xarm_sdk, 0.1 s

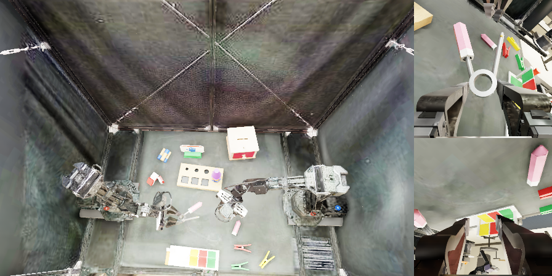R -69 -62 116, -46 41 -79, -61 -79 -6, 35. L -88 139 91, -8 -92 -38, -83 -15 54, 38. Camera -231 -4 1239, 44 2 -90, 3 -100 -1
right.set_servo_cartesian([-69.1, -61.5, 115.8, -175.5, 37.6, -34.7])
right.set_gripper_position(567)
left.set_servo_cartesian([-88.2, 138.9, 91.3, 125.5, -48.6, -33.3])
left.set_gripper_position(606)

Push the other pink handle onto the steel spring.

right.set_servo_cartesian([-87.4, -95.2, 98.0, -177.6, 38.9, -31.6])
right.set_gripper_position(585)
left.set_servo_cartesian([-88.4, 139.0, 91.1, 125.5, -48.6, -33.3])
left.set_gripper_position(0)
